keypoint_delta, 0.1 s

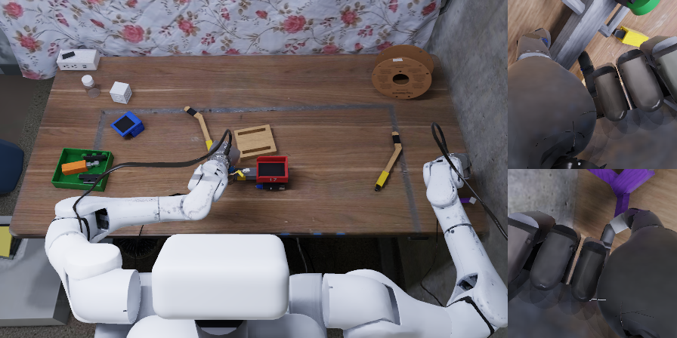R 592 1180 614, 40 87 -30, -60 0 -80, 15, tips -50 -151 232, -49 -175 232, -23 -145 131, -4 -146 130, 13 -153 123. L -87 1198 665, -24 97 -2, -4 1 100, 38, tips -63 149 219, -62 196 218, -29 158 121, -10 158 117, 5 162 110. Camera 1252, 0 87 50, 100 0 0

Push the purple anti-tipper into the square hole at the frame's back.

R493474507484503490502503514l500500500 L500500500500500506500500494t499499500i500501500r500500500
